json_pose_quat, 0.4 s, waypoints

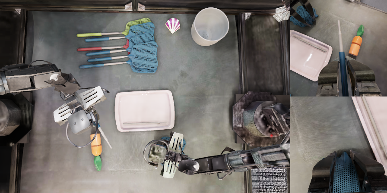R -108 -83 18, 14 52 -85, 97 -26 0, 26. L -15 119 148, -56 -32 -77, -50 87 0, 11. Camera 0 -9 854, 10 -4 -99, 1 -100 4
{"right": {"position": [-0.108, -0.083, 0.018], "rotation": [0.170, -0.762, -0.585, -0.220], "gripper": 0.026}, "left": {"position": [-0.015, 0.119, 0.148], "rotation": [0.331, 0.241, -0.908, 0.087], "gripper": 0.011}}

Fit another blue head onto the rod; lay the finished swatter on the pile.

{"right": {"position": [-0.106, -0.081, 0.019], "rotation": [0.170, -0.763, -0.584, -0.221], "gripper": 0.000}, "left": {"gripper": 0.000}}
